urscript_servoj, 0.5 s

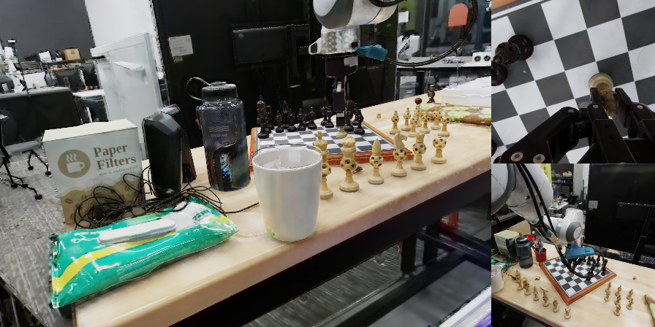R joints 1 -1 -5 -131 0 131 -42, 508 -32 79, -2 -1 -100, -63 78 1, 20. Camera -72 584 266, 83 -46 -33, -51 -85 -9
servoj([0.0237, -0.0116, -0.0846, -2.2921, -0.0003, 2.2848, -0.7413])
rq_move(196)

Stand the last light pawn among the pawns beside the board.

servoj([-0.0467, -0.0964, -0.1639, -2.4007, -0.0078, 2.3241, -0.9082])
rq_move(255)
